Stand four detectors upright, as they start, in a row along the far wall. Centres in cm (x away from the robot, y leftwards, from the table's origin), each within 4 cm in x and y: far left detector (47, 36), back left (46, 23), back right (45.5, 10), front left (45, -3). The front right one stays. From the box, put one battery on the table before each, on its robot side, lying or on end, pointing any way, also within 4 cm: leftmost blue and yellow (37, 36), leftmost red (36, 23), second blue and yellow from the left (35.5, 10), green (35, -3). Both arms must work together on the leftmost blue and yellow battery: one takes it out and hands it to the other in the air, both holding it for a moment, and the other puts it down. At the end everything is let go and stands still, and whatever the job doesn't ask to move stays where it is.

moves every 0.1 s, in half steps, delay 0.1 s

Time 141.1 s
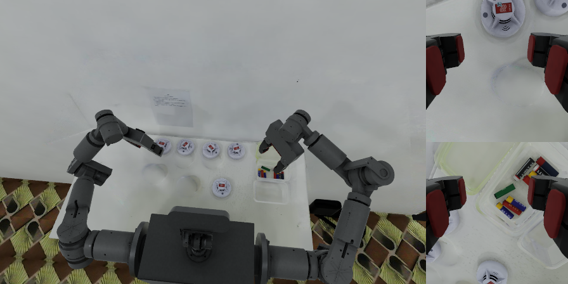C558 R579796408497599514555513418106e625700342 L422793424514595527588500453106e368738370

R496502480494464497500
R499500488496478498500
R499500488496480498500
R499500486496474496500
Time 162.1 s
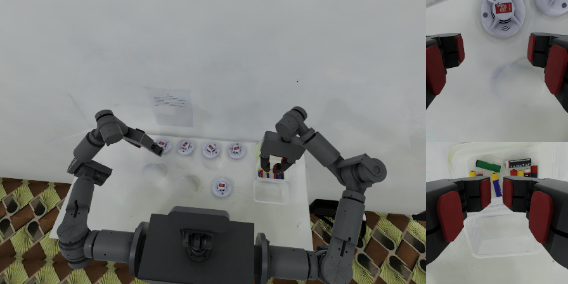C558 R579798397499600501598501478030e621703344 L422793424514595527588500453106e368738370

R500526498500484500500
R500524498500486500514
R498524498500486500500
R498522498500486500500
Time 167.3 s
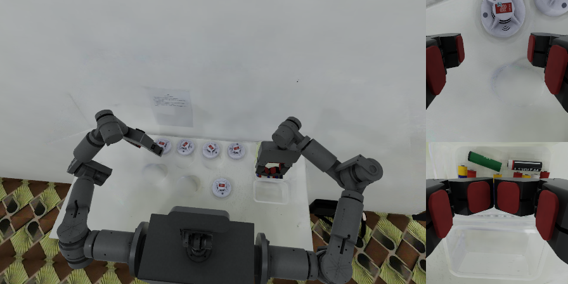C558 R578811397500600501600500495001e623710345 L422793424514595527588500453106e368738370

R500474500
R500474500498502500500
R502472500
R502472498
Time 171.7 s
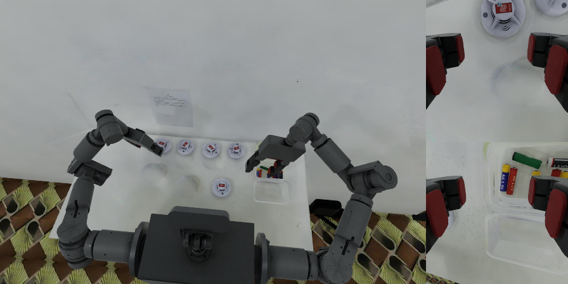C558 R564802397474597502596526493106e632711341 L422793424514595527588500453106e368738370

R500520500
R499510506500508500500
R495506511500516500500
R491502515500524500500
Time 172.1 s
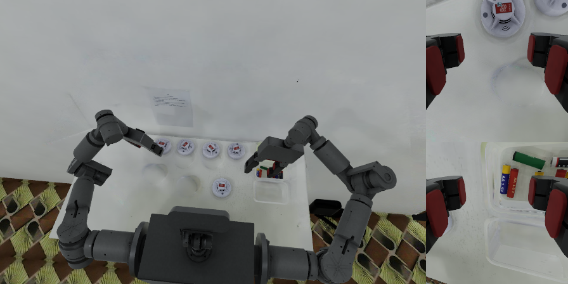C558 R563806398474596503596526490106e632712341 L422793424514595527588500453106e368738370

R490500519500530500500
R497490510500518498500
R502476502
R506472499
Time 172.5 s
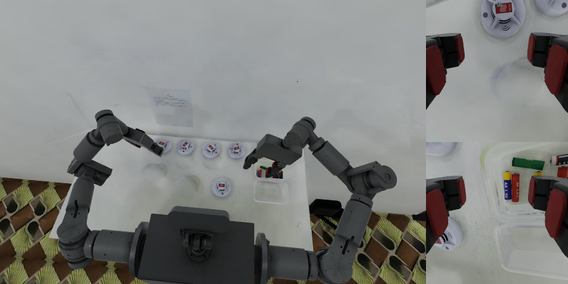C558 R563805400475597507593526475106e632711341 L422793424514595527588500453106e368738370

R506472499500500498500
R506472499
R504470500500500496500
R504480500
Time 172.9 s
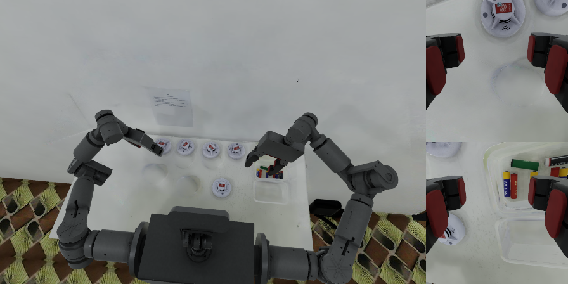C558 R564799400477597507594524475106e631708341 L422793424514595527588500453106e368738370

R512492497497498494500
R520498496497498490500
R522500496497500488500
R520500496497500490500
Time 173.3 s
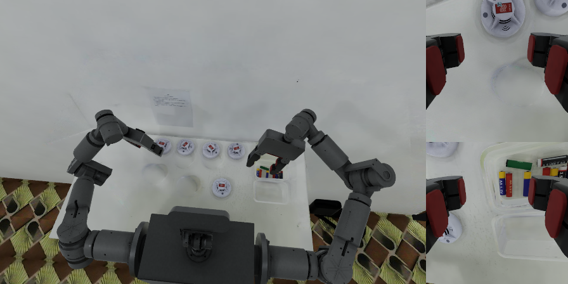C558 R566797400482598505595519476106e627706342 L422793424514595527588500453106e368738370

R520498496497498492500
R518498496499498492500
R514500499499500492500
R512500499497500494500
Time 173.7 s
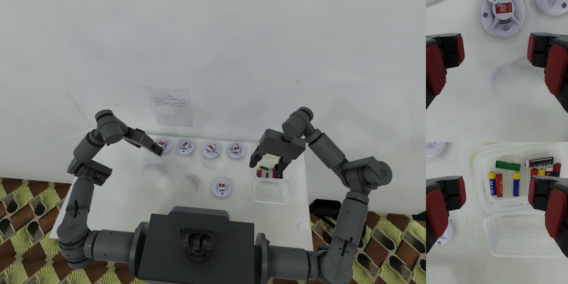C558 R570797399487599504596513476106e624704343 L422793424514595527588500453106e368738370

R512502499497500494500
R512502497
R510502497499500494500
R508502499
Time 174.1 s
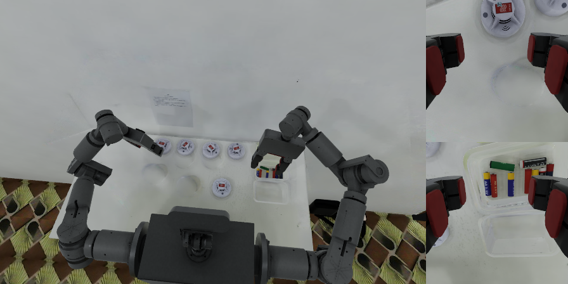C558 R573797399491600502597509476106e622704344 L422793424514595527588500453106e368738370

R508502499500498496500
R506502499
R506502497500500496500
R506500497
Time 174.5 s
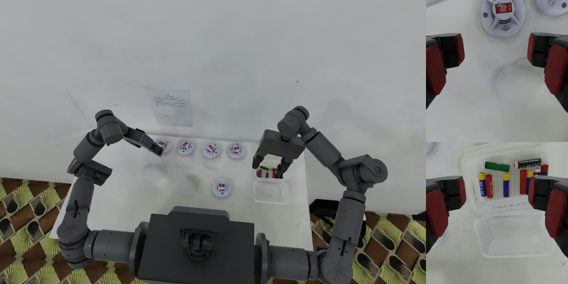C558 R574798399494600502597506476106e621704344 L422793424514595527588500453106e368738370

R506500499498500496500
R506502499
R504502500
R504500500
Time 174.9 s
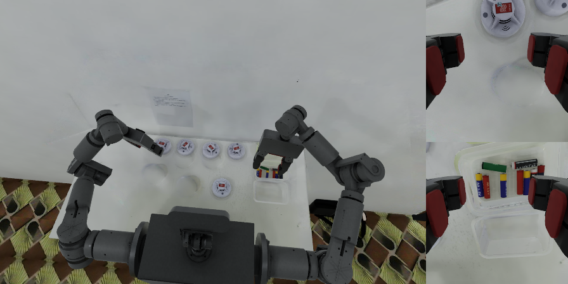C558 R575798399496600501597504476106e620703345 L422793424514595527588500453106e368738370

R504500500500500498500
R506502497
R506502497500500496500
R504500500
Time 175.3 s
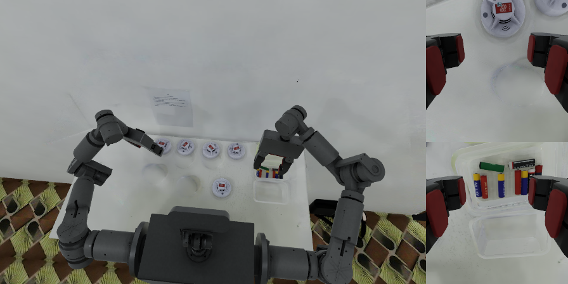C558 R576798398497600501597503476106e620703345 L422793424514595527588500453106e368738370

R504500500
R504502500500500498500
R504502500
hold
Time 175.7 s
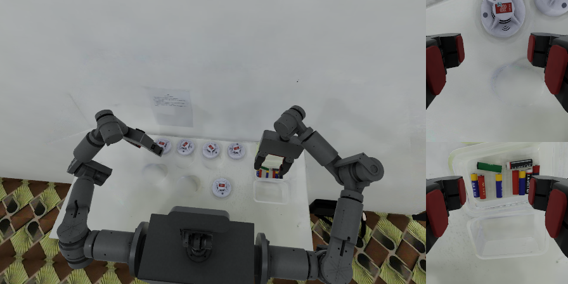C558 R577798398499600501597501476106e619703345 L422793424514595527588500453106e368738370

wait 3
R502500500500500500460
R500500500500500500460
R500500500500500500479
R500500500500500500461
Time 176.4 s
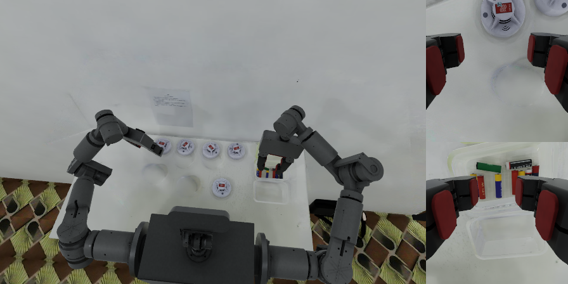C558 R577798398499600501597501476070e619703345 L422793424514595527588500453106e368738370

R500500500500500500512
hold
hold
R500500500500500500515
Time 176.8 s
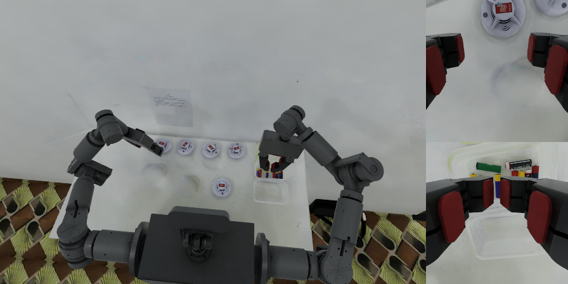C558 R577798398499600501597501476026e619703345 L422793424514595527588500453106e368738370

hold
R500500500500500500511
hold
hold
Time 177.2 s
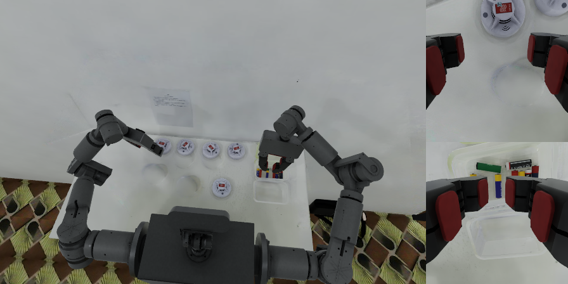C558 R577798398499600501597501476022e619703345 L422793424514595527588500453106e368738370

R500500500500500500519
hold
hold
R500500500500500500516
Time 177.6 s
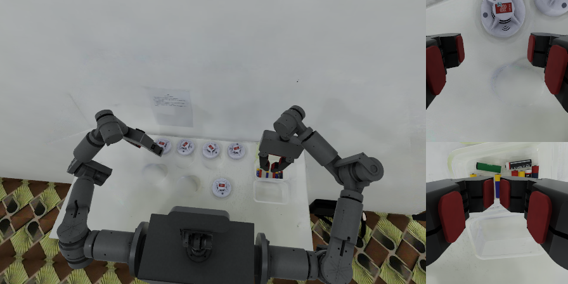C558 R577798398499600501597501476025e619703345 L422793424514595527588500453106e368738370

hold
R500500500500500500509
hold
hold
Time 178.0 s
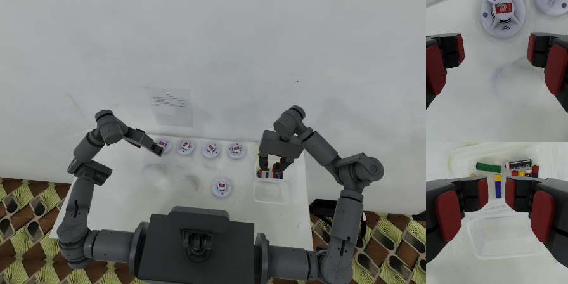C558 R577798398499600501597501476021e619703345 L422793424514595527588500453106e368738370

R500500500500500500519
hold
hold
R500500500500500500514
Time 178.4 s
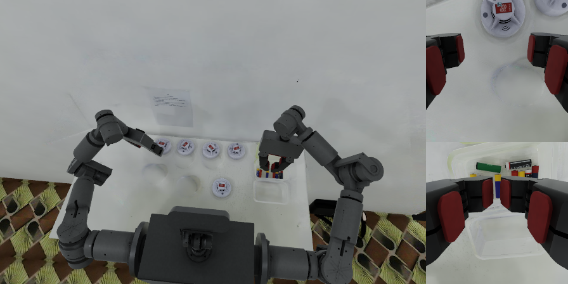C558 R577798398499600501597501476026e619703345 L422793424514595527588500453106e368738370

hold
R500500500500500500510
hold
hold
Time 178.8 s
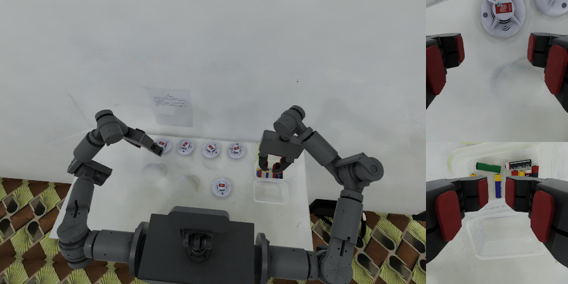C558 R577798398499600501597501476021e619703345 L422793424514595527588500453106e368738370

R500500500500500500520
hold
hold
R500500500500500500515
